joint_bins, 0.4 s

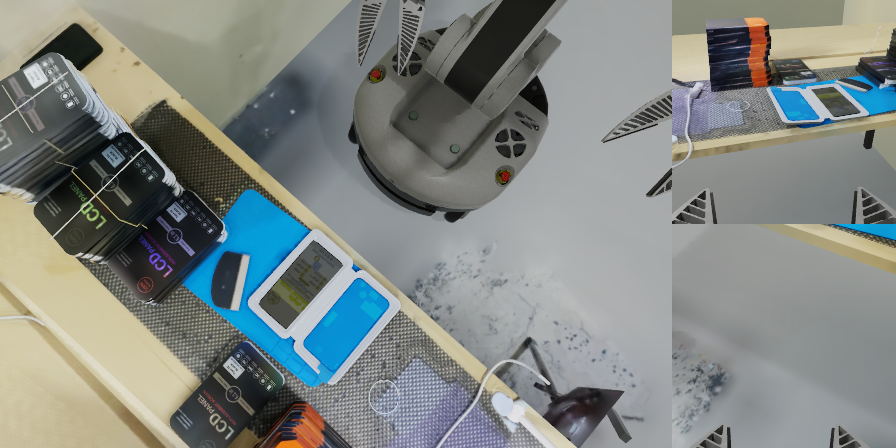R joints -8 -53 -92 -103 104 -40 -29, 376 -104 69, 50 27 -82, 46 -89 -1, 59. L joints 96 18 -21 -138 -13 63 -26, 326 284 179, 87 -24 -43, -26 -96 0, 82. Base. Camera 721 95 702, -13 -11 -99, -66 75 0

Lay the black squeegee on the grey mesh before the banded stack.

128 128 128 128 128 128 128 127 128 128 128 128 128 128 128 179 143 128 128
